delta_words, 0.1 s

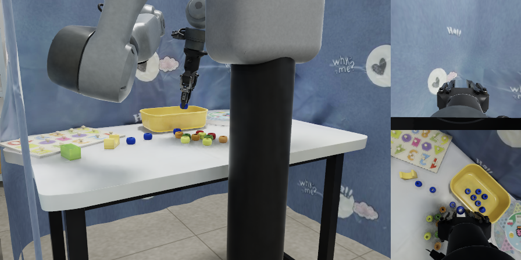R -37 169 1142, -18 98 12, 25 -7 96, 27. L -375 -35 973, -90 8 43, 43 0 90, 39. Camera 268, 0 22 98, 100 0 0

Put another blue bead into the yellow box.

R left 8 down 1 away 10 tipaway 0 close 19 L right 0 tipaway 0 open 1
